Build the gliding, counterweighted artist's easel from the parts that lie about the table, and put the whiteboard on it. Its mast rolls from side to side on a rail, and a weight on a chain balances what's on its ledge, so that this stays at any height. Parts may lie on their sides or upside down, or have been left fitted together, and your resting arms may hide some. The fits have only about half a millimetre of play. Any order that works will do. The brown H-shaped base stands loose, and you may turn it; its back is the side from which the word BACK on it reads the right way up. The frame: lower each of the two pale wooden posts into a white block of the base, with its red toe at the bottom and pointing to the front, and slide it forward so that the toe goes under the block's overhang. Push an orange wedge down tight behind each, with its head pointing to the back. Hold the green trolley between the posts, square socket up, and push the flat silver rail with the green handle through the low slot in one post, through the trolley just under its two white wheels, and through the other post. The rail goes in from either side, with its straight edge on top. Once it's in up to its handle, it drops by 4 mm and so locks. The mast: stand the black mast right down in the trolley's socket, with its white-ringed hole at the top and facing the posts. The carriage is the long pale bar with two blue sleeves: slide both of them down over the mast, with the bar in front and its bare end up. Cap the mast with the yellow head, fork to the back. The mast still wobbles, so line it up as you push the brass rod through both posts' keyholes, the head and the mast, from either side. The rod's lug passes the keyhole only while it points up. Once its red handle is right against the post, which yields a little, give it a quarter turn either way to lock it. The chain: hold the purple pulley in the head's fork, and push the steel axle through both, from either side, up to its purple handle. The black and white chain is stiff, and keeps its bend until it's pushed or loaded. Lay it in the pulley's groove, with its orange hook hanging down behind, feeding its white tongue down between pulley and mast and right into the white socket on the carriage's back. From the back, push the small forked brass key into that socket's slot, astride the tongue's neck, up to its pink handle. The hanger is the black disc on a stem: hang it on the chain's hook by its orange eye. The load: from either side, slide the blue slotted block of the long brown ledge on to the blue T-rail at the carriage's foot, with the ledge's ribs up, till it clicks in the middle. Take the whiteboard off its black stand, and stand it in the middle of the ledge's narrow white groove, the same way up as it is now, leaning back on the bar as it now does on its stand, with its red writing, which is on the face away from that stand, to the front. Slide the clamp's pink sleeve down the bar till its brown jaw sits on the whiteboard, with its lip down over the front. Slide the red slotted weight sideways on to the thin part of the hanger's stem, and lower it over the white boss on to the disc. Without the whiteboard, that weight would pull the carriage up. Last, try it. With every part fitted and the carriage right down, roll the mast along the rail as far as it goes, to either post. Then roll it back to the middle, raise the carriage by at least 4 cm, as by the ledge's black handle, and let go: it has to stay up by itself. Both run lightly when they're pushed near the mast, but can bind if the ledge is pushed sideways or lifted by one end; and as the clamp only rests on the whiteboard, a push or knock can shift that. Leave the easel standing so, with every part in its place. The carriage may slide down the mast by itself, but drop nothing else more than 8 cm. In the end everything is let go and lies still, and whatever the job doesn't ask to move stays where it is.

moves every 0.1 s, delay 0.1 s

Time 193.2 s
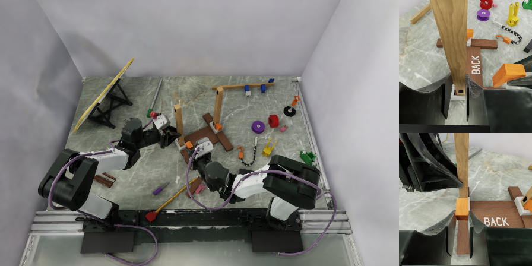C559 R490705361450508586587501550018 L487704378589516543544500410020

L501505500
L500505501
L500505501
L500503500
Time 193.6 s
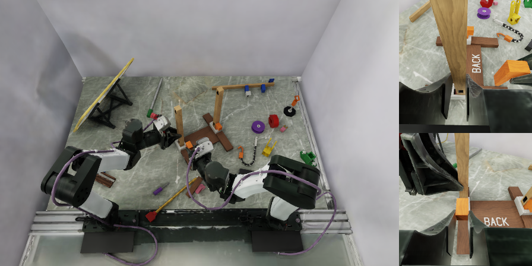C559 R490705361450508586587501550018 L487707378589516543544500410020

hold
hold
hold
hold
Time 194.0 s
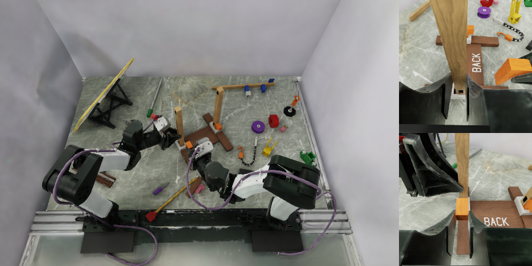C559 R490705361450508586587501550018 L486707378589516543544500410020

L499499502
L498500504
L498500505
L498500506
L498500506
L497500507501500501490
L497501509
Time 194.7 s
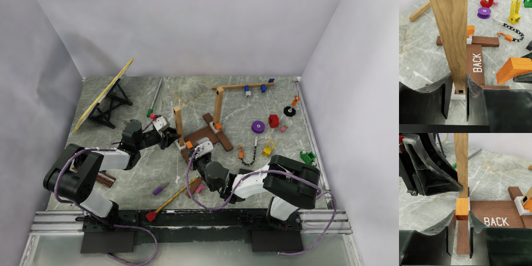C559 R490705361450508586587501550018 L486707378589515543544500410020

L497501509
L498501508
L498501507
L499501507
